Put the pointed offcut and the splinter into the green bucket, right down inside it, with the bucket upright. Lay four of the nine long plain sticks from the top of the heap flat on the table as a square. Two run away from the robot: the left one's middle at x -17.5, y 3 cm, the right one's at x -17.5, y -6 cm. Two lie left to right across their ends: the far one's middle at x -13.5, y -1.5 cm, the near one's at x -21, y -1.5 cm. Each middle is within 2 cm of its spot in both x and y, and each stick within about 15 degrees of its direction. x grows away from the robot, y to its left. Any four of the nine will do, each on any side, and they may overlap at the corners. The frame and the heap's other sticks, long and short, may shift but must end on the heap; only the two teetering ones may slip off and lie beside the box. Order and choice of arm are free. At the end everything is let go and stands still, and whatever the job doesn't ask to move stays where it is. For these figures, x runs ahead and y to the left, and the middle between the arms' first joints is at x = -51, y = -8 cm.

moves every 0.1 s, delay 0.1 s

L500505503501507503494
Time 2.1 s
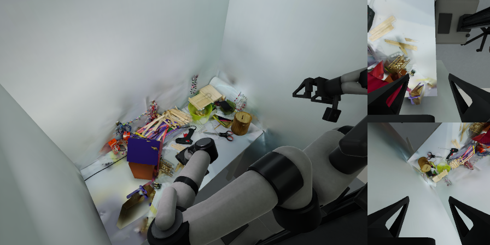C551 R613630389465583544407466490089e692613313 L512695344501600496560497420089e499606271

L501510506501515505494
L502512507501518506492
L501510510502518507495
L501510510502518507492e501495512
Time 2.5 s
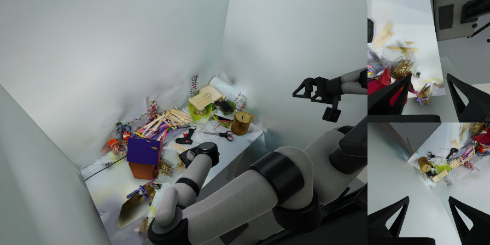C551 R613630389465583544407466490089e692613313 L512699346494600499544502410080e499607272

L501511509501518507495e501494513
L498507514503518508492
L499507514504519508495
L502511510503519507492
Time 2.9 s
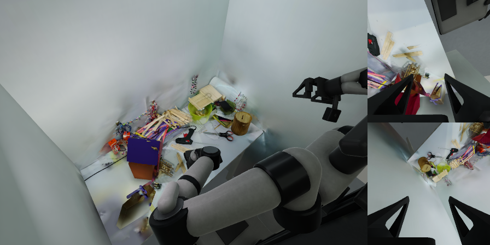C551 R613630389465583544407466490089e692613313 L513704349485599503520506402069e499606276

L501511510502518507495
L500510511503518507492
L501510511503519507495
L501511510502519507492
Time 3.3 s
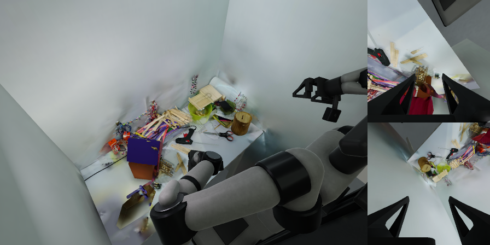C551 R613630389465583544407466490089e692613313 L513709352478597511494510401058e499607279

L501510511502519507495
L502510511503519507492
L502510510503518507495
L502510510502518507492
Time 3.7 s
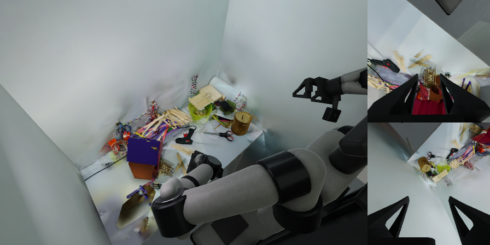C551 R613630389465583544407466490089e692613313 L513713355473594520468510406047e499609282

L502510511502519507495
L502511511502519506492
L503511510502519506495
L503511509502519507492
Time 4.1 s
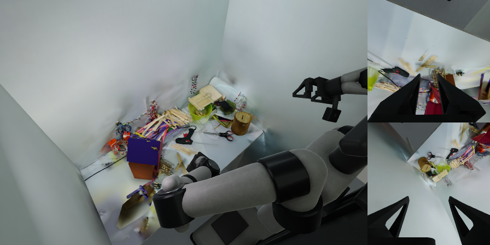C551 R613630389465583544407466490089e692613313 L513719359470591530442508419035e499610287

L503511509502519507495
L502510508502518506492
L502508506502515505495
L502507504502512504500
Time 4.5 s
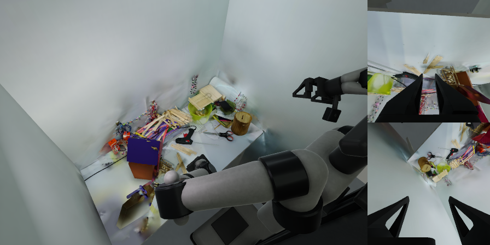C551 R613630389465583544407466490089e692613313 L514722361471588538427505432026e499612290

L502505503501508503500
L502505501500507502495
L503505501500508502495
L502506500501508503500
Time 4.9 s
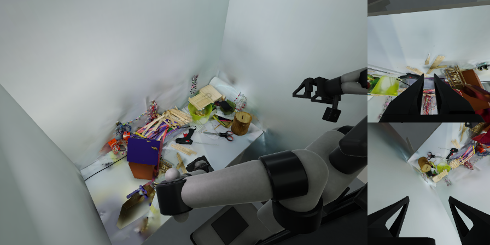C551 R613630389465583544407466490089e692613313 L514725362472586543419503441019e499613292

L502505501501508503500
L503505502501508503500
L502504502500506502500
L503503500500504501500
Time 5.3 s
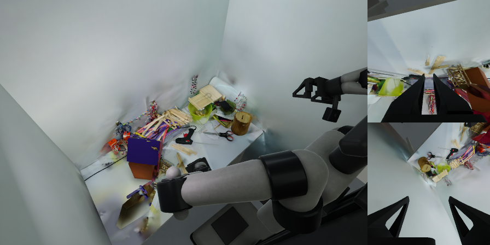C551 R613630389465583544407466490089e692613313 L514726363472584546415500447019e499613293

L502501500
L502501499
L502501500
hold
hold
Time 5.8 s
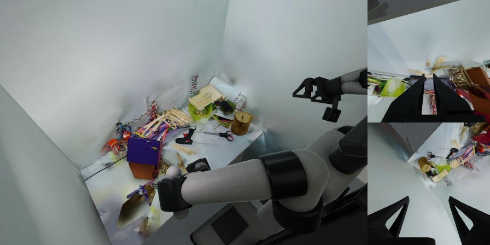C551 R613630389465583544407466490089e692613313 L514726363472584546414500449019e500614294

hold
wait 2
L499508501
L499515501
L500516501
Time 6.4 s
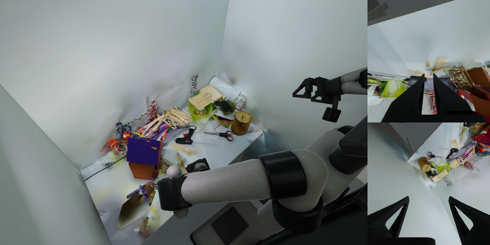C551 R613630389465583544407466490089e692613313 L514728363472584547413499450019e500615294

L503510502
L501508502
L500507502
L500506502
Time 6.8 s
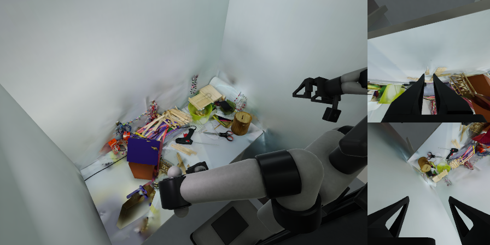C551 R613630389465583544407466490089e692613313 L514734362473585546413499450019e500619296

L500504504
L499504505
L499504505
L501503504
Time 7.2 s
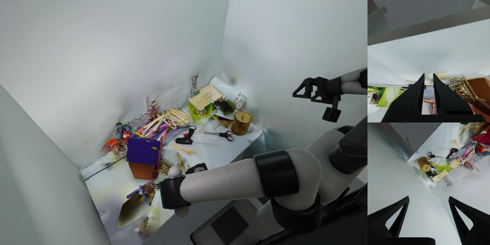C551 R613630389465583544407466490089e692613313 L514736362473585545413499450019e500620297

L501502504
L500502504501500499481
L500502503501500499482
L500500500500500500494
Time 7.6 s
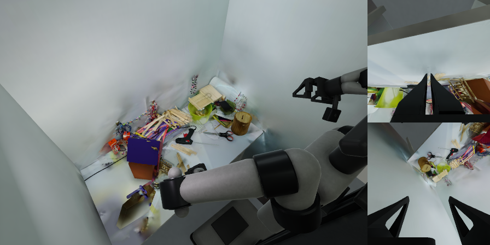C551 R613630389465583544407466490089e692613313 L513737361473585546413499450005e500621296

L500500500
L500500503
L499500502
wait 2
L499492501
L499484501
L499486502
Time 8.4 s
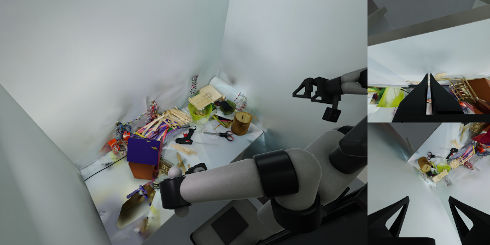C551 R613630389465583544407466490089e692613313 L515734363474584547412500452005e500620296

L495495497
L495501495
L497502495
L498501495
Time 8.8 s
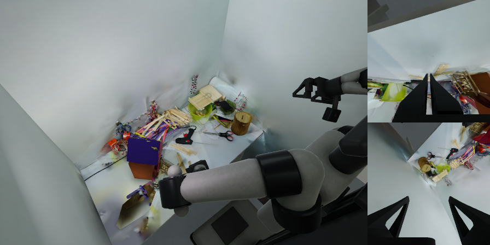C551 R613630389465583544407466490089e692613313 L514732364474584548412500452005e500618296

L497501496
L498501497
L499501498
hold
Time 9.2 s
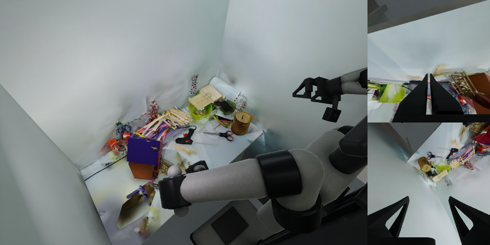C551 R613630389465583544407466490089e692613313 L513732363473584546413499451005e500618296

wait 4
L502489508501493496497
L504479517501486491497
L506472527502484490497
L503469530503485491497
L506474525502485491497
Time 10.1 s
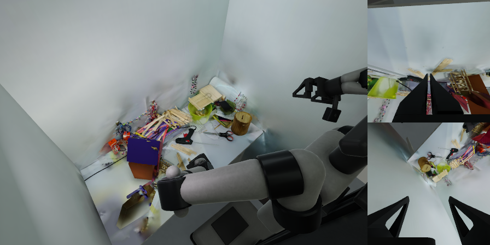C551 R613630389465583544407466490089e692613313 L516724369475588540426510433005e499616295

L506477525501484491497
L507479530502484491497
L509481532502484490497
L513486531501485489497
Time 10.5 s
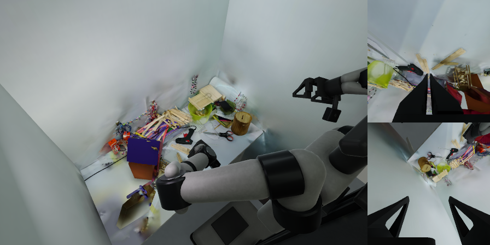C551 R613630389465583544407466490089e692613313 L516716379477591535447518417004e499616297

L515487533501485489497
L514488534502484490497
L513488534502484490497
L513489532501484490497
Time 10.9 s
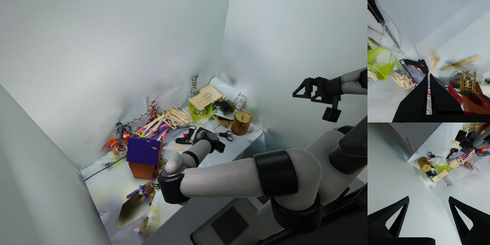C551 R613630389465583544407466490089e692613313 L521712390483593532467525409004e500620302

L513488533501484490497
L513488534501484490497
L513488534502485490497
L514488534502485490497
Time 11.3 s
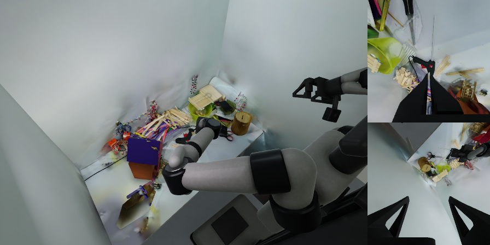C551 R613630389465583544407466490089e692613313 L525707402488595529493528404004e502626310

L514489533501484489497
L514488533501484489497
L515487533501484490497
L515488533501484490497
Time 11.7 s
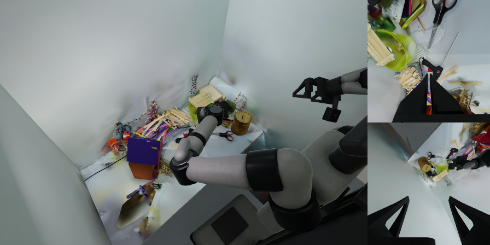C551 R613630389465583544407466490089e692613313 L528703415495596527520528406004e507631319

L515488535502484489497
L515491534502484489497
L515494533501484489497
L515497532501485489497
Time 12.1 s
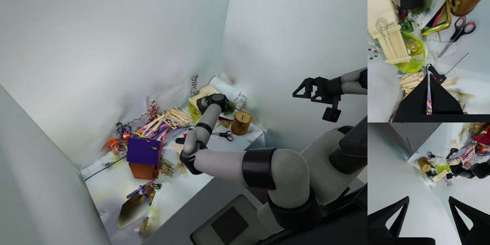C551 R613630389465583544407466490089e692613313 L532699428501596528545525414004e514635329

L513497528501488491497
L511498523501490493497
L507498514501494496497
L505497513502495498497
